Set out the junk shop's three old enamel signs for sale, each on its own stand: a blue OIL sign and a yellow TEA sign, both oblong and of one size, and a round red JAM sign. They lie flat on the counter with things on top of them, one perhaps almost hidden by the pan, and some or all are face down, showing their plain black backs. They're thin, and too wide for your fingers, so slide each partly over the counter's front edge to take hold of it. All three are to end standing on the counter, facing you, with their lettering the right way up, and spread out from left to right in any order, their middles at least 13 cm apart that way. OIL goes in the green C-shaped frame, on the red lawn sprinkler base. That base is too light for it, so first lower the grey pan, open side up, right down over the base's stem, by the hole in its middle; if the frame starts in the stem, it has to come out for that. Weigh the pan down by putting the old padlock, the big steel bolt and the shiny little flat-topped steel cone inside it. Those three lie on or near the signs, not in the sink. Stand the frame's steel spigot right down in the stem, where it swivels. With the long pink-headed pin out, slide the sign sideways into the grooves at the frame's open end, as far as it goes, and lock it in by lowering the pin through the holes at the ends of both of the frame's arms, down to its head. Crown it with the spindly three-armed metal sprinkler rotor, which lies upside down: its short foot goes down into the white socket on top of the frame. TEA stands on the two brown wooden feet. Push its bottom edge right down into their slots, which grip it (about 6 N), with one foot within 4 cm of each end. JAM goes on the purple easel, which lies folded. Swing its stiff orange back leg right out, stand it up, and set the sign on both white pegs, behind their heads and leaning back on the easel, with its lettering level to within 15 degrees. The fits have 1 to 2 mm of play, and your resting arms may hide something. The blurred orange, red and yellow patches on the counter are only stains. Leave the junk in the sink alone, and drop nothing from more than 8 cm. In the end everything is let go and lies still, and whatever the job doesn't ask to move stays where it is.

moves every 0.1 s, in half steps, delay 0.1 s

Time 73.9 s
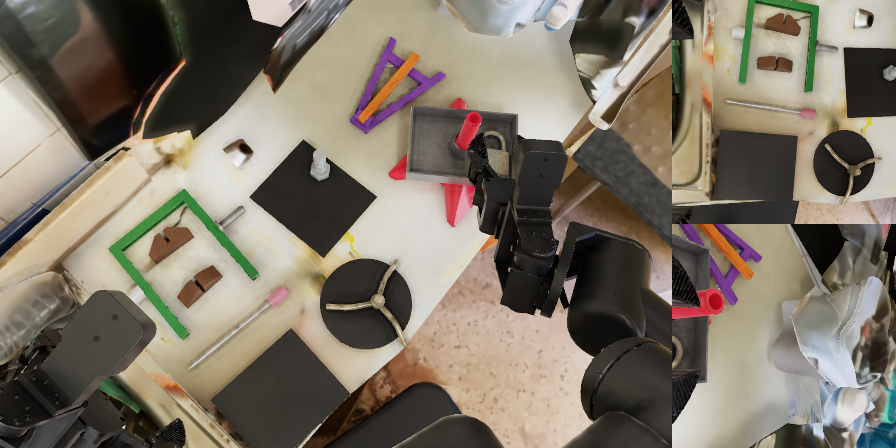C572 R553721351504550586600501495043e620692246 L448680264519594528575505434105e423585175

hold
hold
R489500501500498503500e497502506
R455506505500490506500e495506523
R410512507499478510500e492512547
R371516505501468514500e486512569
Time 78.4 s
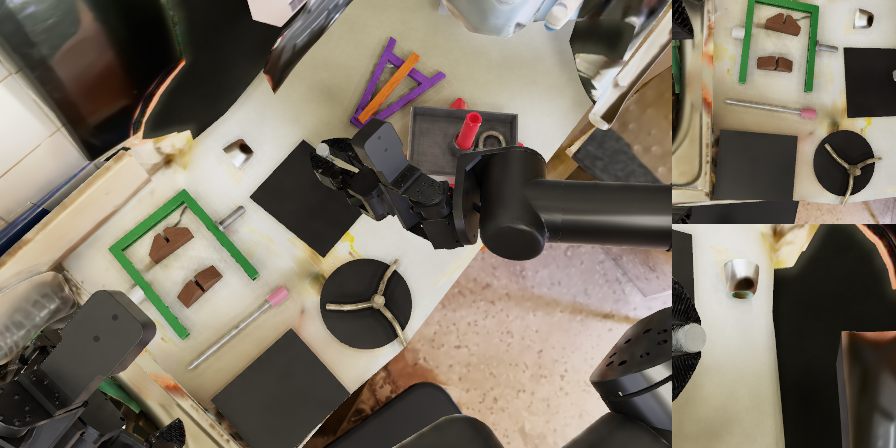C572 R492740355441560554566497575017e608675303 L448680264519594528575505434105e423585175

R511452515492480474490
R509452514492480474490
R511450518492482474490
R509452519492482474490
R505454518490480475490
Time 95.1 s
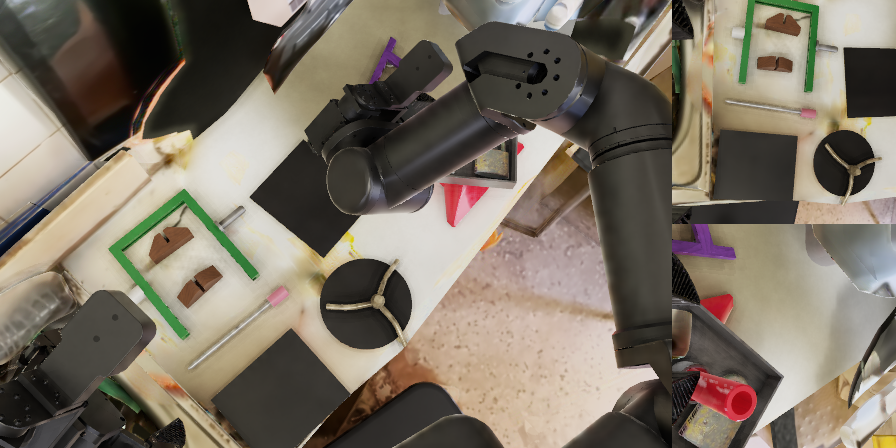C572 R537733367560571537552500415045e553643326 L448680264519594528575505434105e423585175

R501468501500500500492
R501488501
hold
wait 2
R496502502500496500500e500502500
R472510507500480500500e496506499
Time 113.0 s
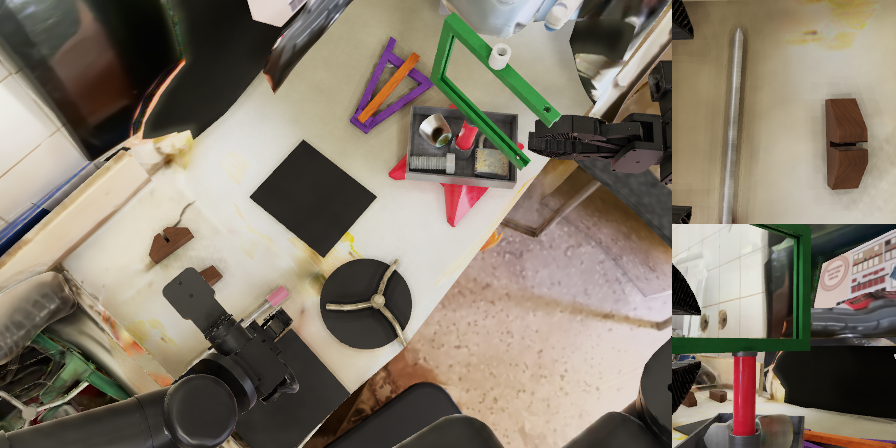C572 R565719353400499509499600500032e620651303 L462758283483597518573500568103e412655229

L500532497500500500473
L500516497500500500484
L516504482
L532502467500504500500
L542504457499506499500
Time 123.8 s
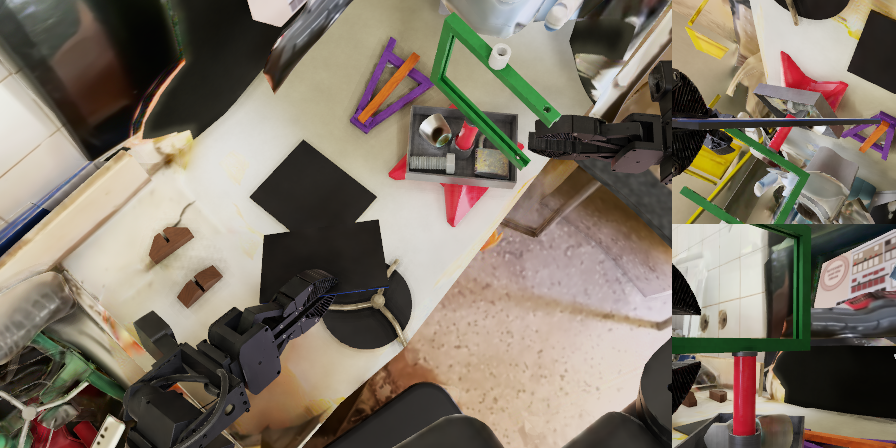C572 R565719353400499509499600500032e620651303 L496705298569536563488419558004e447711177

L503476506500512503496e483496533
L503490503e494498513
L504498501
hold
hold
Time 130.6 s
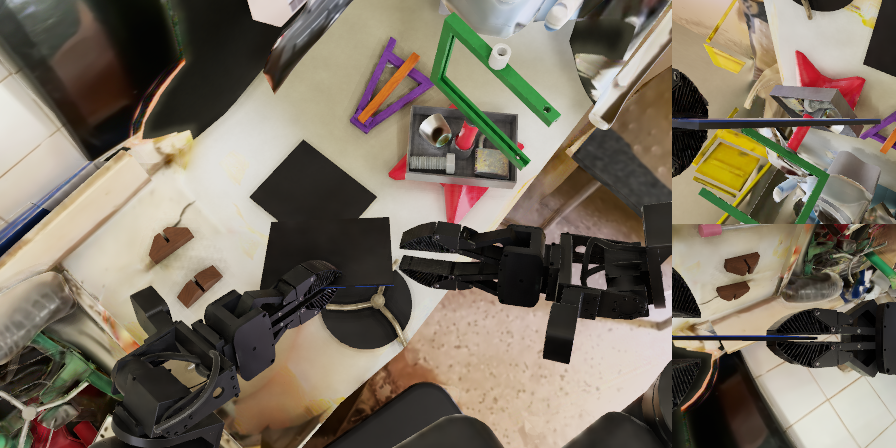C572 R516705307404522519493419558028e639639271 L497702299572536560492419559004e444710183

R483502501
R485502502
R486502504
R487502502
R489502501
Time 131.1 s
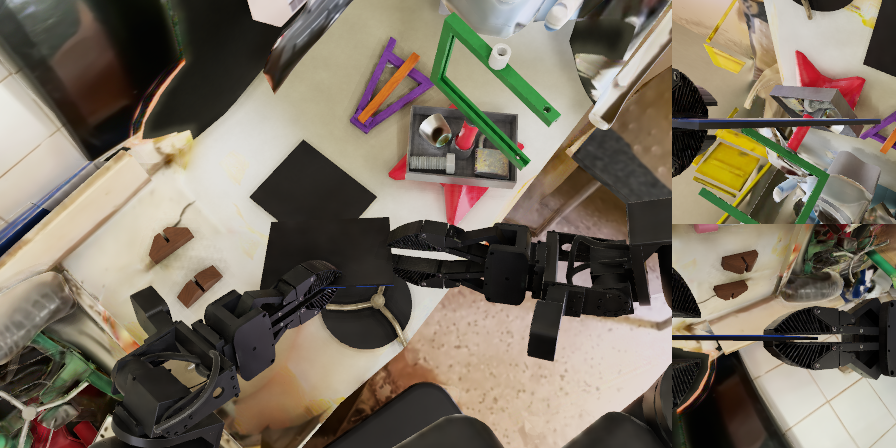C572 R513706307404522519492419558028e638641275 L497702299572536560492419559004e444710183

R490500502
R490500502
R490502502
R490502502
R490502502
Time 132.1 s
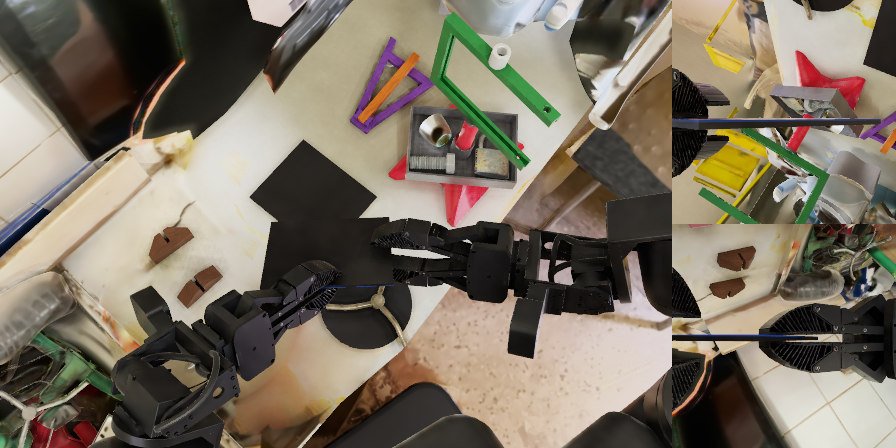C572 R508707308404522518492419558028e636642280 L497702299572536560492419559004e444710183

R496500502500500500472
R499500501500500500472
R500500503500500500479
hold
hold
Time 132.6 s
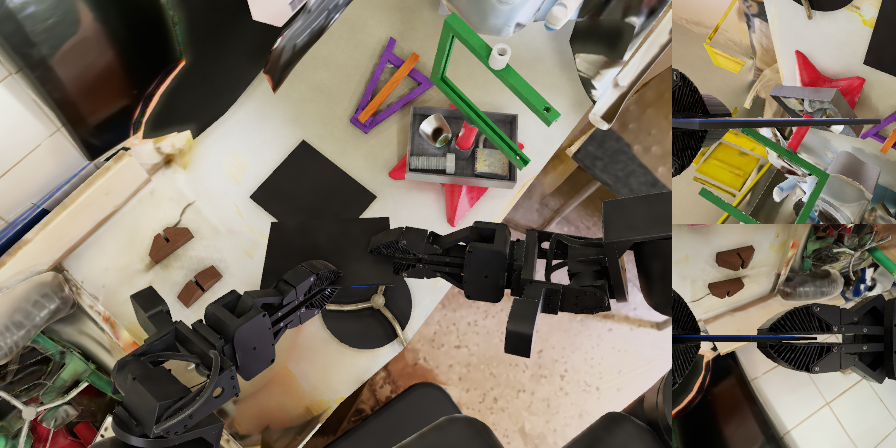C572 R508707308404522518492419559004e636643281 L497702299572536560492419559004e444710183

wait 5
L499500499500500500516
L499500499500500500516
L500500500500500500514
L500500500500500500506
hold
hold
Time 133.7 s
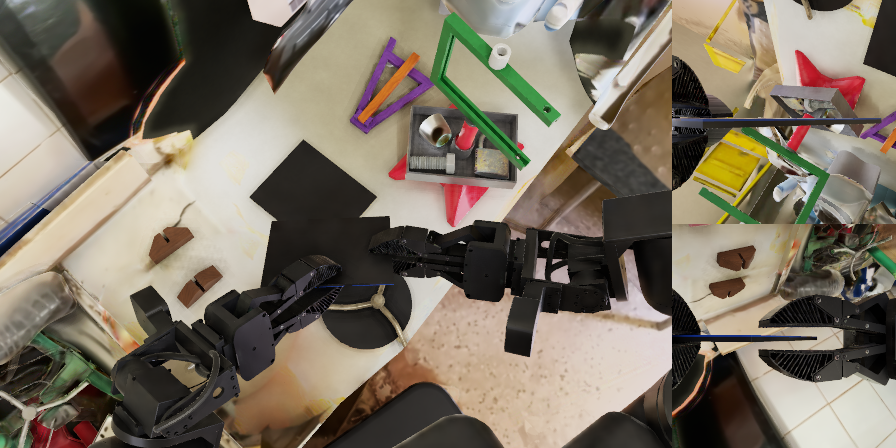C572 R508708308404522518492419558004e636643281 L497702299572536560492419558018e444710182

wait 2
L478490483
L457478464
L447478460
L488458451510500492500
L525436439516502485500
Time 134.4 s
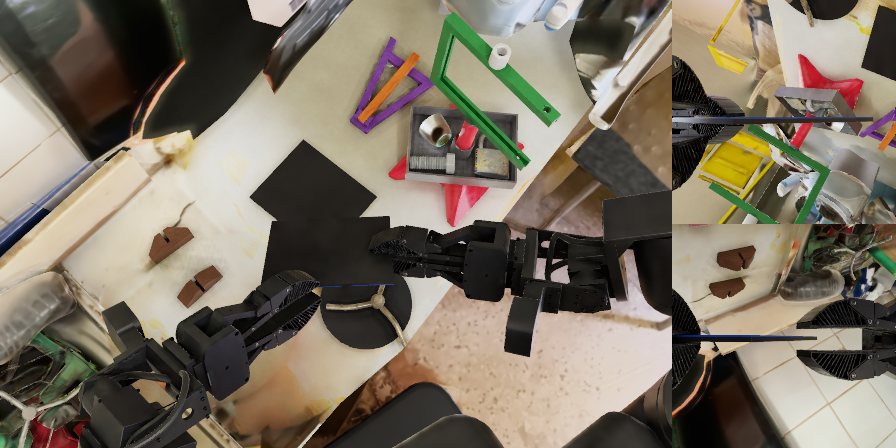C572 R508707308404522518492419558004e636643281 L492694290573531561490417555018e443708174

L546426431520506481500
L545426433522506482500e547504445
L526460459512502489500e535506467
L509488487
hold
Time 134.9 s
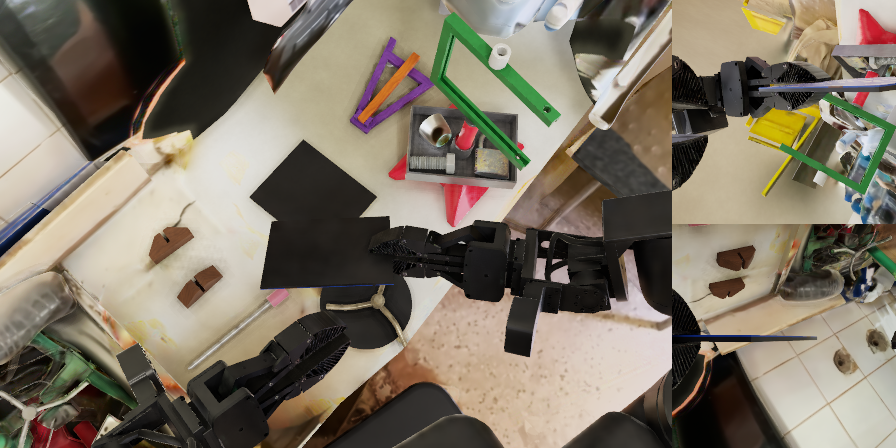C572 R508707308404522518492419558004e636642280 L499683279577517561483413546018e448708165

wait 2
R507504498497502500496e503498494
R524514495487506499496e508496483
R551530492474510498496e514492464
R576542491463514499496e517488448
R596542492458520502496e520484437
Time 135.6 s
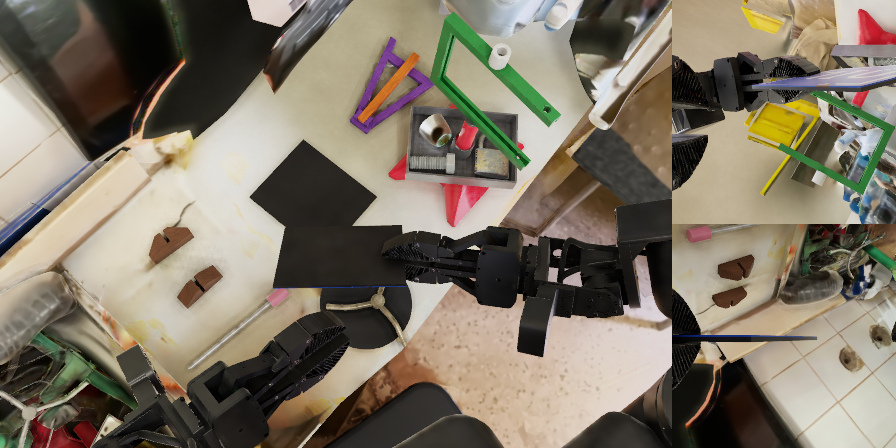C572 R516711307405525520496429571004e638641274 L499683279577517561483413546018e448708165

R610534489455526505496e519480425
R621522488455532511496e516476417
R630508491457536515496e511472413
R634496495461540519496e506472413
R636482496470542518496e500470414
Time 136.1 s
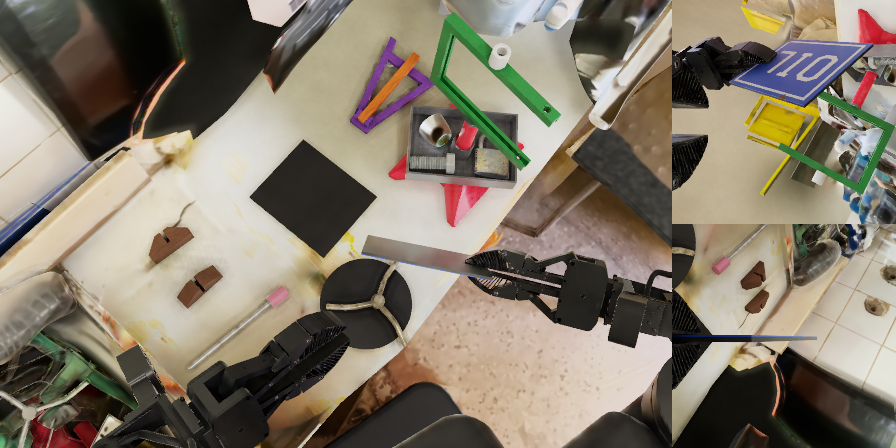C572 R545712305410522536526462589004e641635255 L499683279577517561483413546018e448708165

R631474495478540518496e495470420
R623470492485538516496e491472430
R606472491488534513496e489476441
R582478490492526509496e491480454
R551486492496514504496e494490473
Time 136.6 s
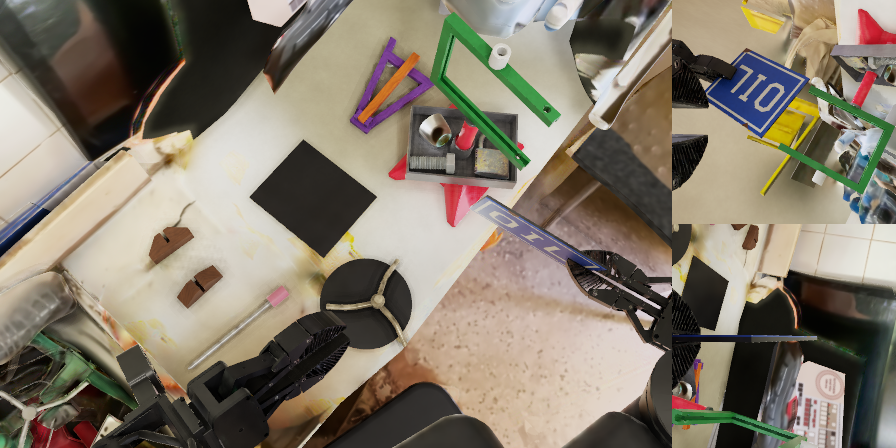C572 R572704304421516560556478580004e640630239 L499683279577517561483413546019e448708165

R522496493e498496490
R508502497
R504502498
hold
hold
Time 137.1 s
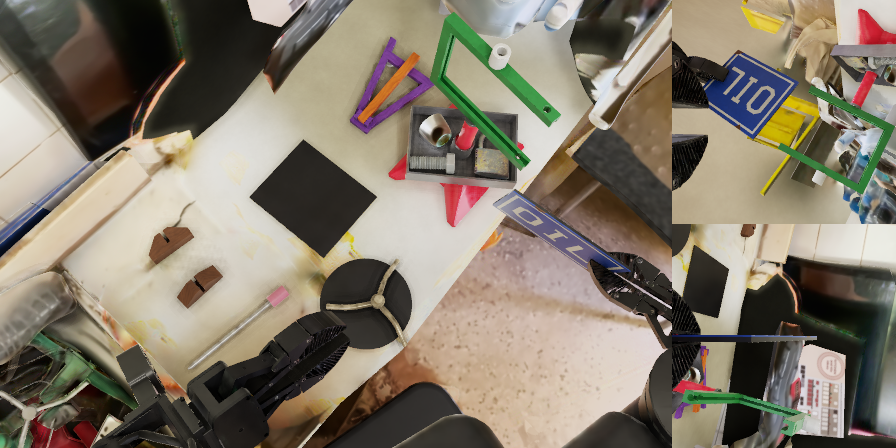C572 R574703304423516561558479579004e639629237 L499683279577517561483413546019e448708165

hold
R506502505497504503496e500502497
R521504522490514508496e501504499
R537510536482524514496e501504501
R547516540480528517496e502504504
R545518530481526515496e502504507
R531514517486516512496e502502504
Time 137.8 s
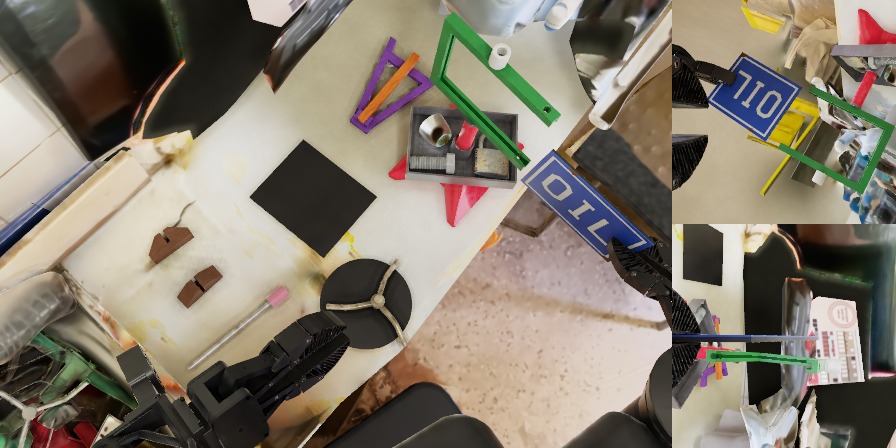C572 R585706312435517574575496567004e639629237 L499683279577517561483413546019e448708165

R510506504493506505496e500500503
hold
hold
hold
hold
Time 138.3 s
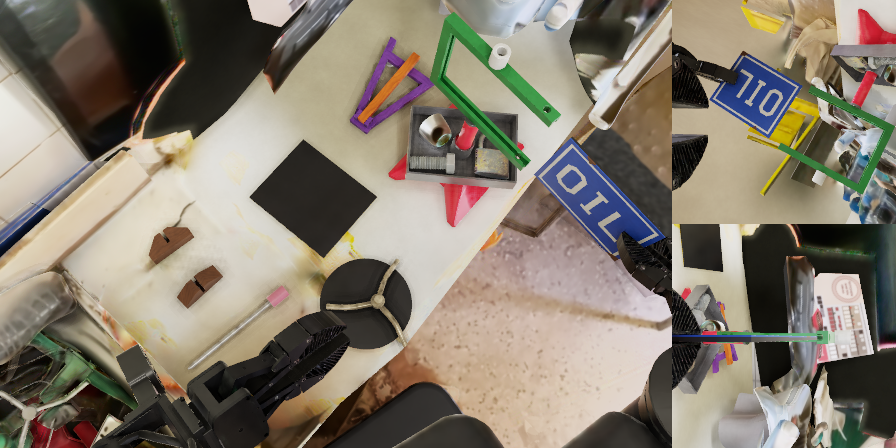C572 R586707313437518575576500564004e639629238 L499683279577517561483413546019e448708165

R496500504
R495498506
R495496509
R495498509
R495498509499502501496
R495498509
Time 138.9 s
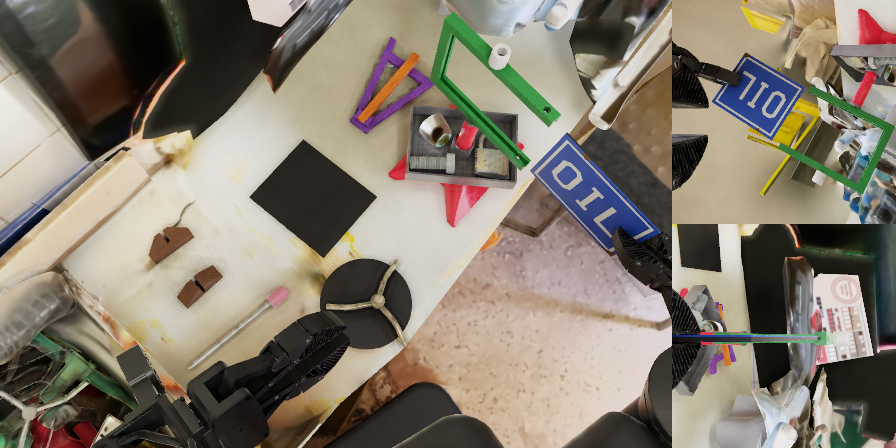C572 R585707315437518575577500564004e640629239 L499683279577517561483413546019e448708165

R496498507
R499498504
hold
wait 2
R500502503501502499496
R497502503504502498496
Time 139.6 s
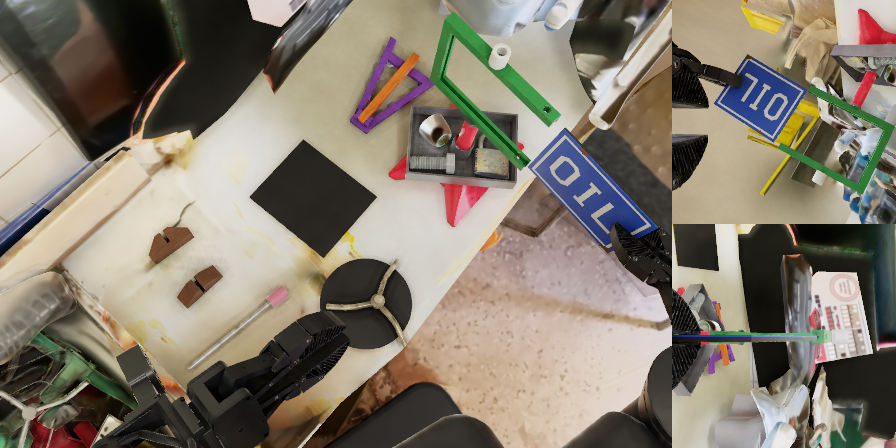C572 R584706316437518576577500564004e640629239 L499683279577517561483413546019e448708165

R495498506
R496500507
R495502509
R492500509
R492500509
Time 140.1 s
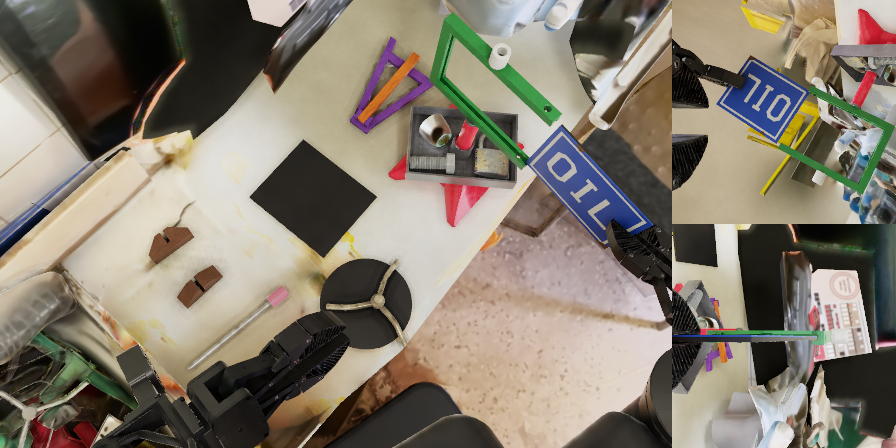C572 R583707317438517576577499564004e640630238 L499683279577517561483413546019e448708165

R495500506
R496504504
R497506503
R497510503
R499510501
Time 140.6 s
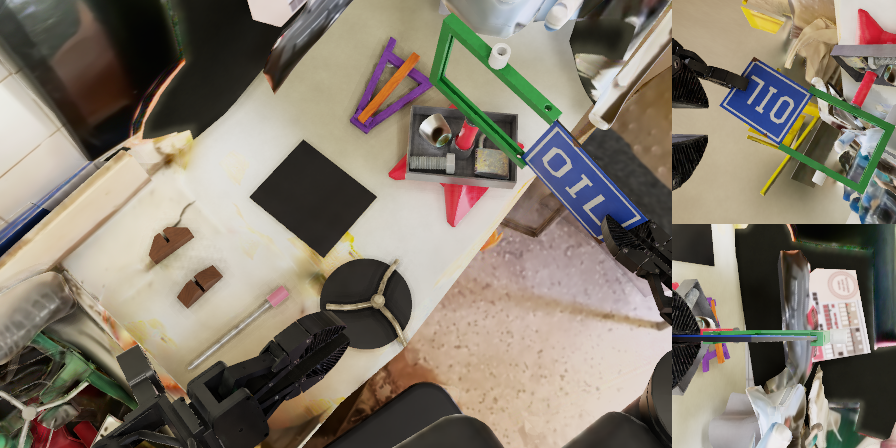C572 R582707318437517576577499564004e640631239 L499683279577517561483413546019e448708165

R497504503
R496502504499500499496
R495500506
R493498507497500497496
R493498507
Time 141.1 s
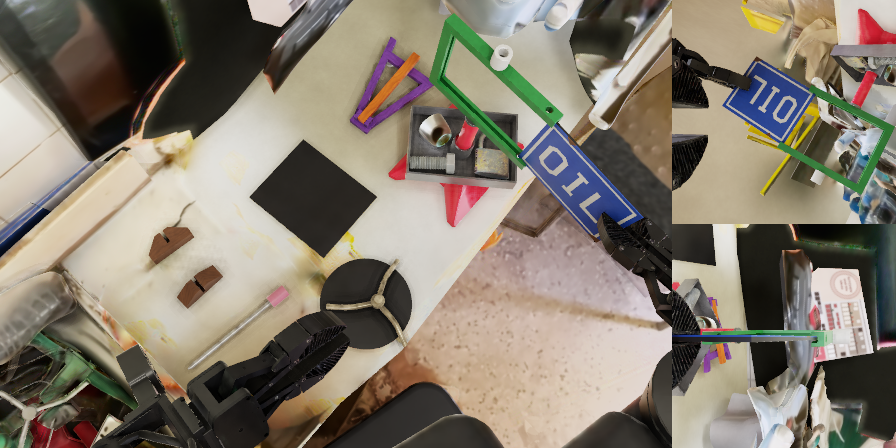C572 R581707320438518576577499563004e640631240 L499683279577517561483413546019e448708165

R495498506
R495500506
R493500507499500499496
R493498507
R495498506497500497496
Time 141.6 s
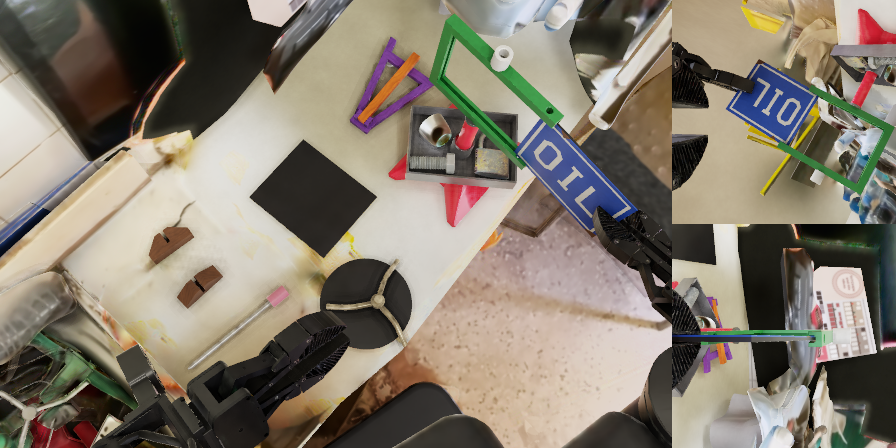C572 R579707321438519576577499564004e640629241 L499683279577517561483413546019e448708165

R495498506
R493498507
R493500507
R496500507499500499496
R496500507
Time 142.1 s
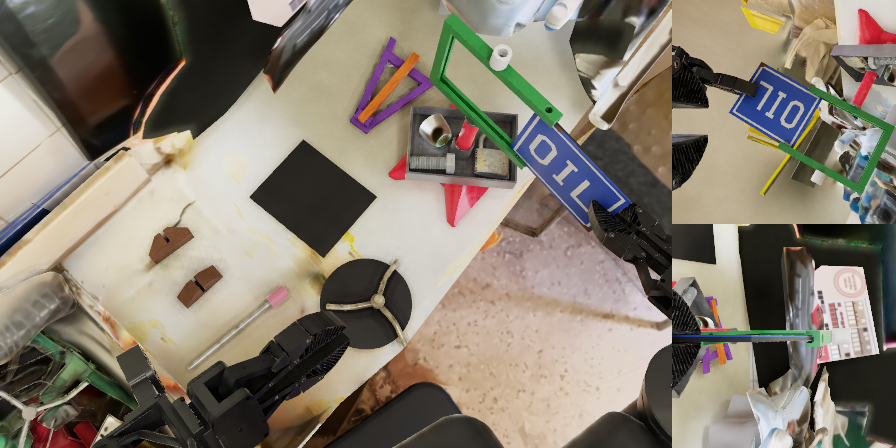C572 R578706323438521576577499564004e640627243 L499683279577517561483413546019e448708165

R500500500
R500500500
hold
hold
hold
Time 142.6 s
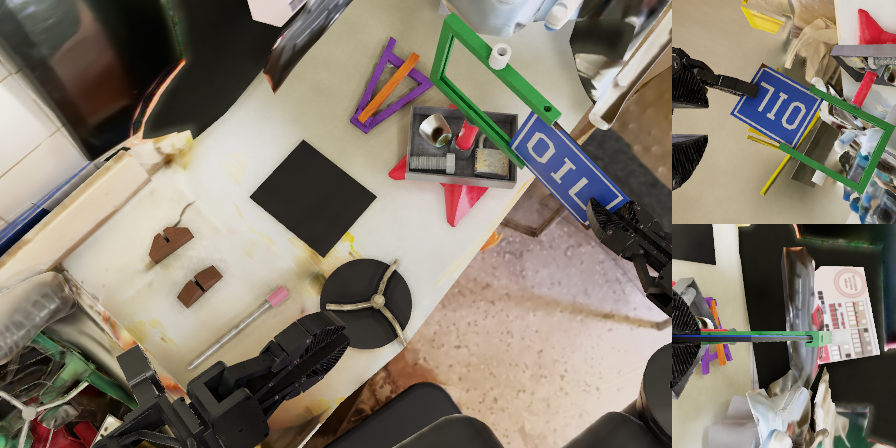C572 R578706323438521575577499564004e640627244 L499683279577517561483413546019e448708165

hold
R493500510
R487498518499500499496
R481498524497498497496
R481498524
R484498518
R484498518497500497496
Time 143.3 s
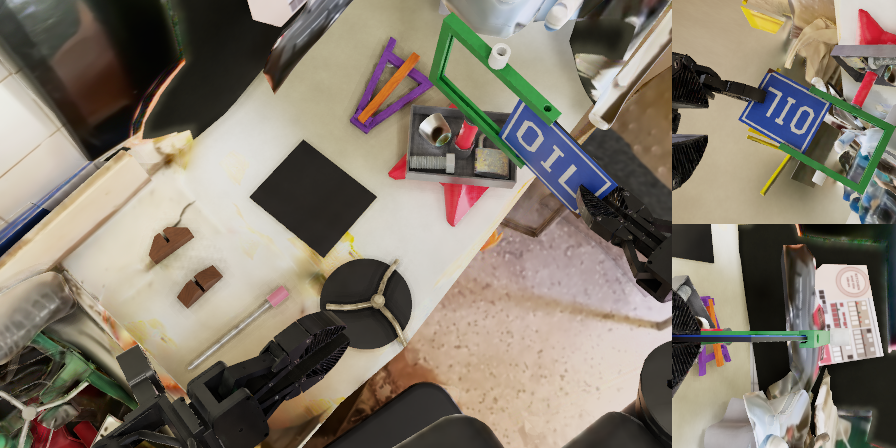C572 R574705328438523575577499564004e640625247 L499683279577517561483413546019e448708165

R481498521
R480498522497500497496
R481498524
R485498519499498499496
R484500518
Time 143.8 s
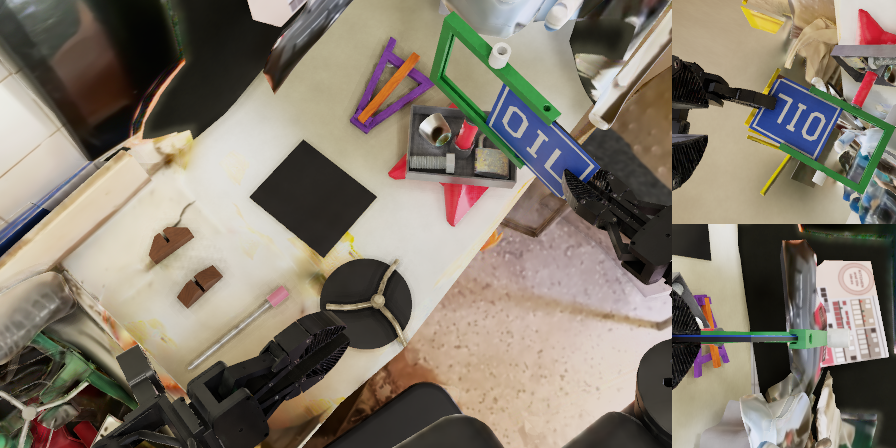C572 R569705333438526574577499564004e640625251 L499683279577517561483413546019e448708165

R483500519
R480500522
R479500524
R479500524
R480500522
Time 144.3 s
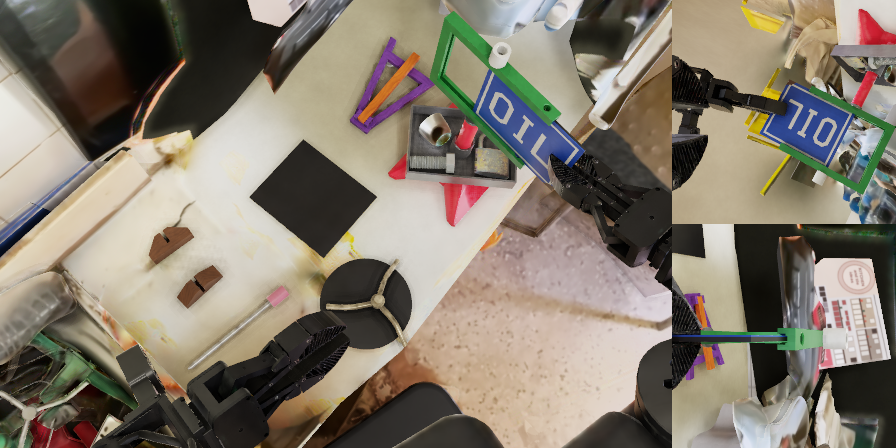C572 R565705339438526574576499565004e640626255 L499683279577517561483413546019e448708165

R481500521
R481500521
R481500521
R483500519
R485500516
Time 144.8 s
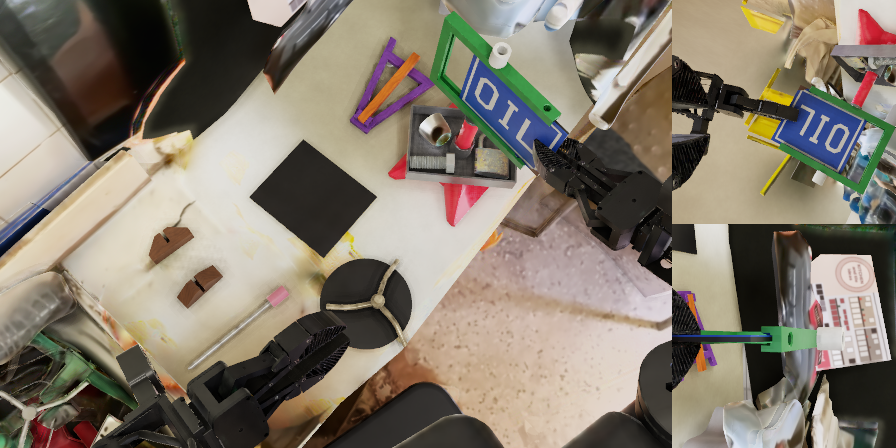C572 R561705344438526574576499565004e640628258 L499683279577517561483413546019e448708165

R487500515
R488500513
R488500513
R489500512
R491500510
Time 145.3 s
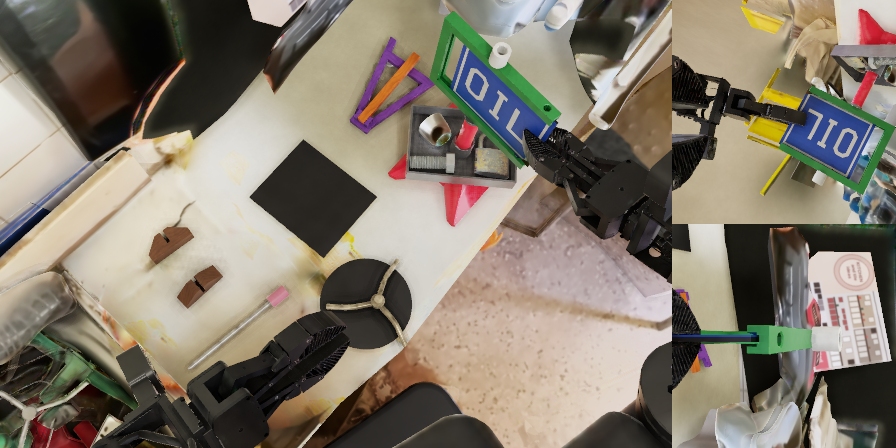C572 R558705347438526574576499565004e640630261 L499683279577517561483413546019e448708165

R492500509
R493500507
R493500507
R492500509
R492500509
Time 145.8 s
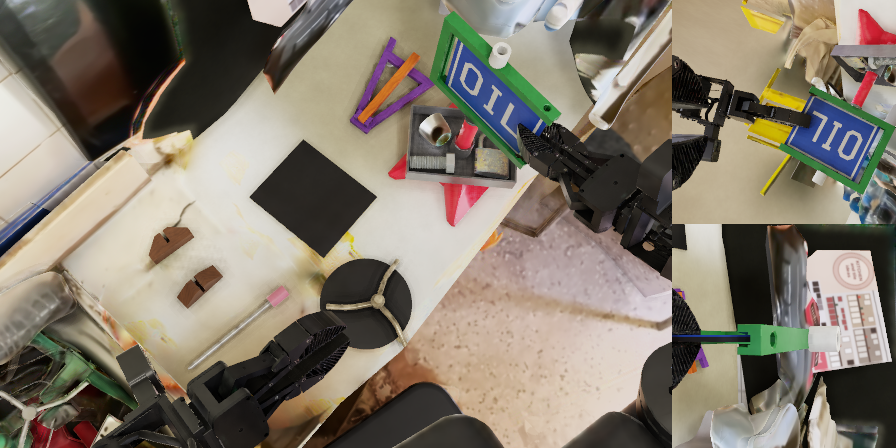C572 R557705349438526574576499565004e640630263 L499683279577517561483413546019e448708165

R492500509
R493500510
R493500510
R495500509
R493500507
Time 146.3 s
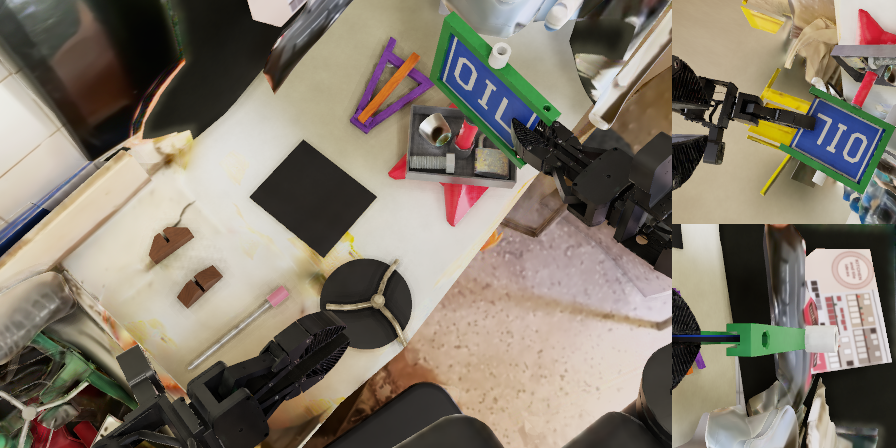C572 R555705350438526574576499565004e640631264 L499683279577517561483413546019e448708165

R495500509
R496500507
R499500504
hold
hold
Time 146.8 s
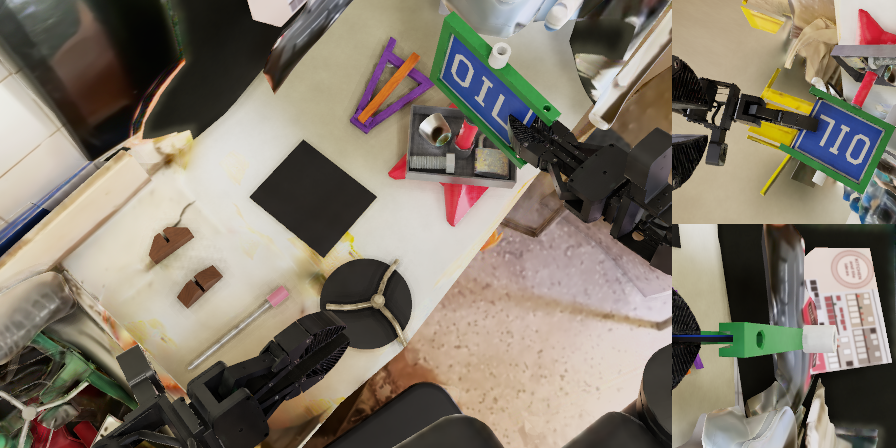C572 R554705351438526574576499565004e640632265 L499683279577517561483413546019e448708165

R499500501501500501514
R499500501501500501514
R500502500500500500512
R501502499500500500507
hold
hold
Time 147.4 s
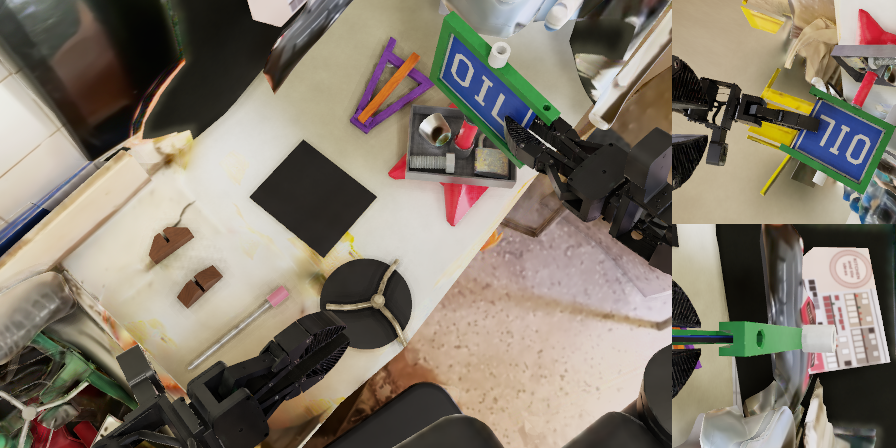C572 R554705352438525574576499565015e640632265 L499683279577517561483413546019e448708165

hold
hold
R508500491
R516500482
R521502476
R520502475
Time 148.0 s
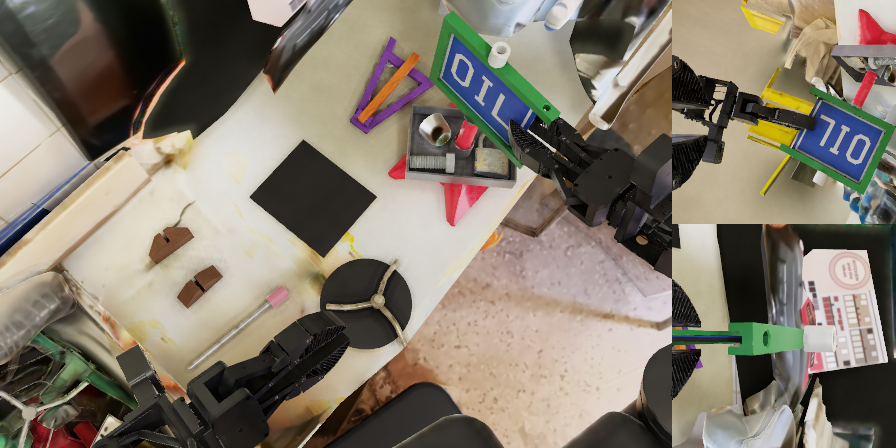C572 R557704349437525574576499565015e640631263 L499683279577517561483413546019e448708165

R520502475
R520502475
R520502478
R513502485
R512502487
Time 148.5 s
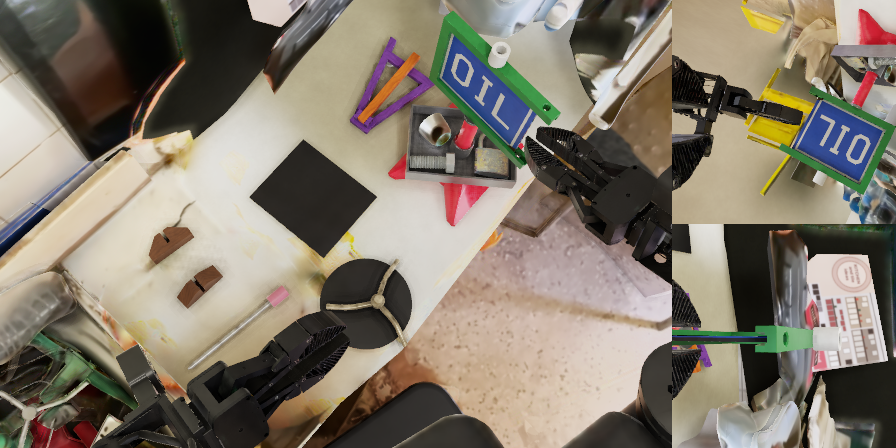C572 R561704344437525574576499565015e640629259 L499683279577517561483413546019e448708165

R513500482
R516502482
R515502484
R513502485
R507478477491500492513
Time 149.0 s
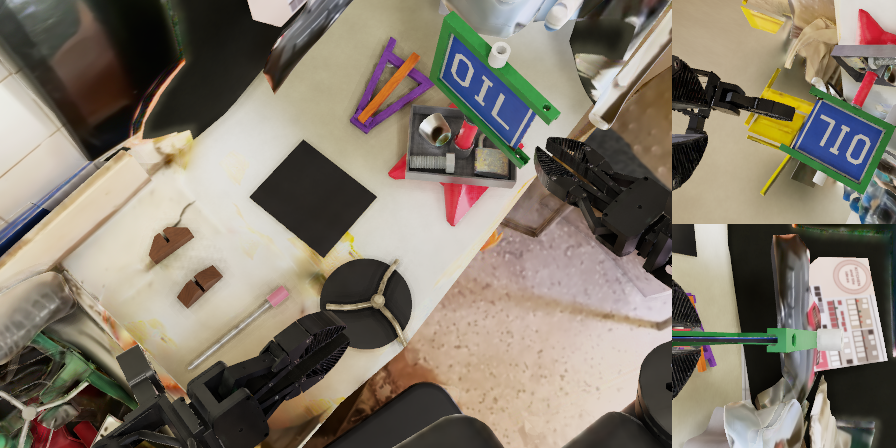C572 R564704339438527574576499565016e639624255 L499683279577517561483413546019e448708165

R501454466485500484513
R495458476491498489510
R494484492498498496505
hold
hold
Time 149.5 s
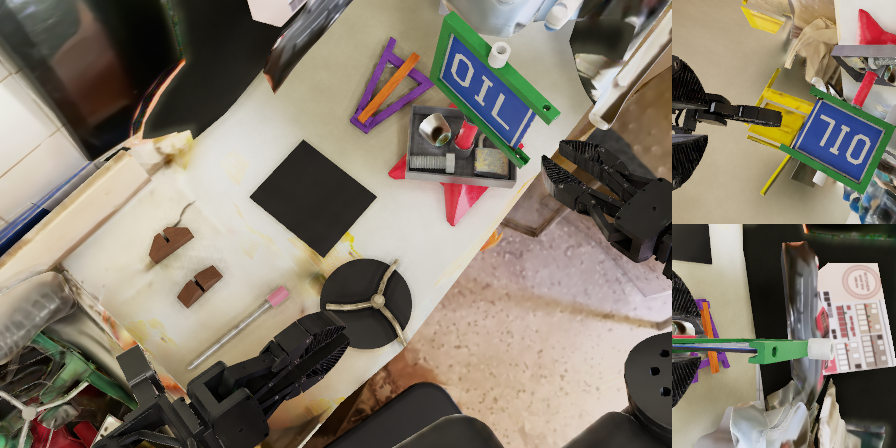C572 R564699336439534572576498565025e637614251 L499683279577517561483413546019e448708165

hold
R494504497499498499500e499498507
R487516496497494494500e498496523
R475536491494490489500e497494548
R465556485492486485500e494496573
R455572475491482481500e490504591
